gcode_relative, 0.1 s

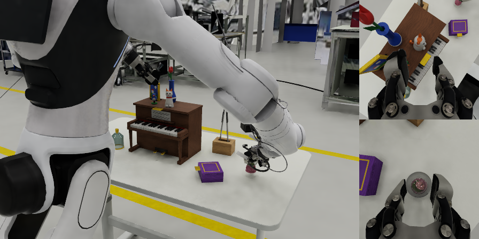R 405 -374 62, 53 55 -65, 71 -70 0, 44. L 389 21 301, 41 -57 -71, -81 -58 1, 44. Camera -658 -730 565, 81 50 -31, 52 -85 0

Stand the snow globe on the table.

T1 G91 G1 X-0.3 Y0.1 Z-0.3 A0.0 B0.0 C0.0 S29.6
T2 G91 G1 X0.4 Y0.2 Z0.2 A0.0 B0.0 C0.0 S45.3
